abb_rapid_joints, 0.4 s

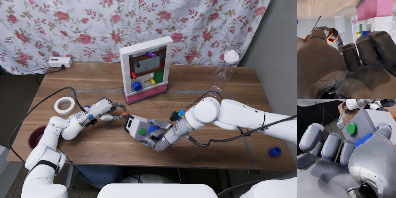R joints 31 -73 -98 -141 -155 7 -50, 355 20 253, 52 81 -27, 78 -31 54, 69, tips -48 -130 235, -47 -217 236, -13 -144 135, 8 -147 132, 29 -154 129. L joints 21 32 33 -31 80 -74 63, 520 135 117, 16 -78 -61, 79 -28 55, 17, tips -57 152 223, -57 177 223, -25 147 126, -5 153 128, 13 161 121. Camera -9 17 968, 59 -1 -81, 1 -100 2
T_ROB_R: MoveAbsJ [30.6,-73.0,-97.6,-141.3,-154.6,7.4,-49.8], vmax, fine, tool0;
T_ROB_R: g_MoveTo 69.3;
T_ROB_R: Set_thumb [-48.3,-129.7,235.0];
T_ROB_R: Set_index [-47.4,-216.7,235.6];
T_ROB_R: Set_middle [-12.7,-143.5,134.6];
T_ROB_R: Set_ring [7.8,-147.0,131.7];
T_ROB_R: Set_little [28.6,-153.7,128.9];
T_ROB_L: MoveAbsJ [20.9,32.3,32.7,-31.2,80.2,-74.2,63.1], vmax, fine, tool0;
T_ROB_L: g_MoveTo 16.5;
T_ROB_L: Set_thumb [-56.6,151.9,222.8];
T_ROB_L: Set_index [-57.1,177.2,223.4];
T_ROB_L: Set_middle [-24.9,147.3,126.0];
T_ROB_L: Set_ring [-5.1,153.5,128.1];
T_ROB_L: Set_little [12.8,160.8,120.5];

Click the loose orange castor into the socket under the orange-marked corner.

T_ROB_R: g_MoveTo 26.9;
T_ROB_R: Set_thumb [-48.6,-129.0,235.0];
T_ROB_R: Set_index [-47.4,-216.5,235.6];
T_ROB_R: Set_middle [-12.7,-143.6,134.5];
T_ROB_L: MoveAbsJ [24.0,32.4,30.5,-35.3,77.5,-74.7,61.4], vmax, fine, tool0;
T_ROB_L: g_MoveTo 0.0;
T_ROB_L: Set_index [-57.0,177.1,223.4];
